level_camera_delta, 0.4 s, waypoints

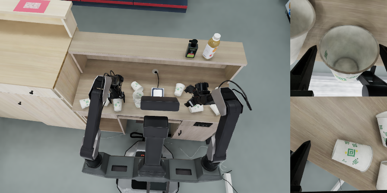R 328 1030 508, -12 89 44, 81 -17 57, 106. L -193 1121 533, 2 99 -15, 100 -1 9, 86. Camera 1158, 1 89 46, 100 -1 0

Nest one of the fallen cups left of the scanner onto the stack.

L500502498499500500474
